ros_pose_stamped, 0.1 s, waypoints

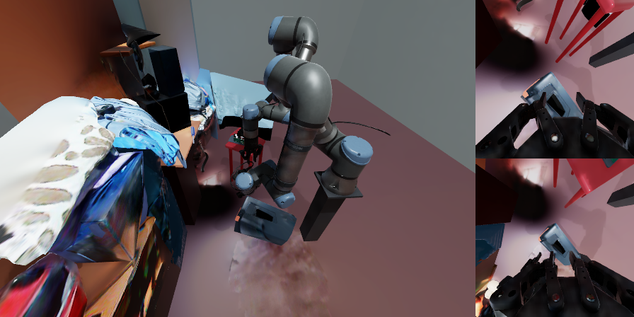R 388 90 509, -6 5 -100, -93 -38 3, 36. L 401 188 360, -17 -50 -85, -88 -32 36, 65. Camera 501 827 1183, -3 -75 -66, -100 5 0
right_pose: {position: {x: 0.3880, y: 0.0903, z: 0.5094}, orientation: {x: -0.829, y: 0.558, z: 0.038, w: 0.006}}
right_gripper: {position: 0.0360}
left_pose: {position: {x: 0.4012, y: 0.1877, z: 0.3598}, orientation: {x: 0.811, y: -0.519, z: 0.066, w: 0.264}}
left_gripper: {position: 0.0655}

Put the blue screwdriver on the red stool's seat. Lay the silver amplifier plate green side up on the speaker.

right_pose: {position: {x: 0.3978, y: 0.0848, z: 0.5194}, orientation: {x: -0.829, y: 0.557, z: 0.047, w: 0.012}}
right_gripper: {position: 0.0405}
left_pose: {position: {x: 0.4009, y: 0.1817, z: 0.3658}, orientation: {x: 0.811, y: -0.519, z: 0.068, w: 0.263}}
left_gripper: {position: 0.0742}
